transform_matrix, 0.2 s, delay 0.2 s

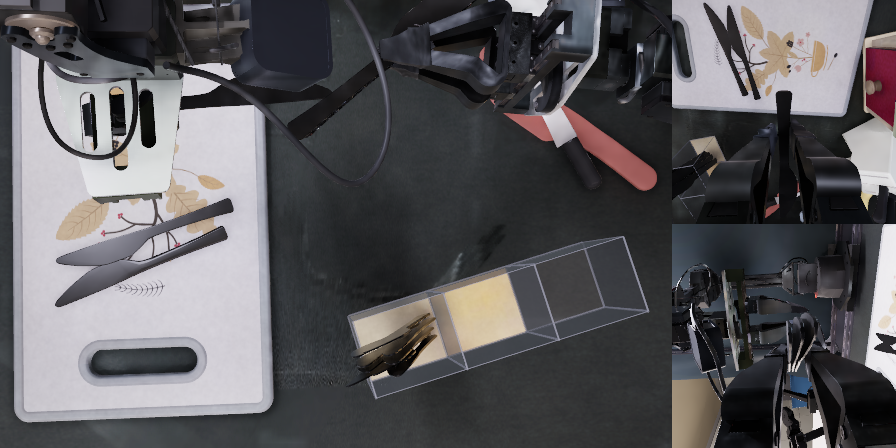R 30 -50 222, 13 99 0, -1 0 -100, 10. L 1 118 200, 0 2 -100, 100 10 0, 10. Camera -116 -2 709, 7 -2 -100, 0 -100 2
right matrix: 0.992 -0.011 0.126 0.030 -0.126 0.002 0.992 -0.050 -0.012 -1.000 0.001 0.222; gripper: 0.010
left matrix: -0.096 0.995 -0.001 0.001 0.995 0.096 0.021 0.118 0.021 0.001 -1.000 0.200; gripper: 0.010

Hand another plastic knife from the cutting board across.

right gripper: 0.000
left matrix: -0.433 0.902 0.007 0.001 0.902 0.433 -0.006 0.100 -0.008 0.003 -1.000 0.225; gripper: 0.003
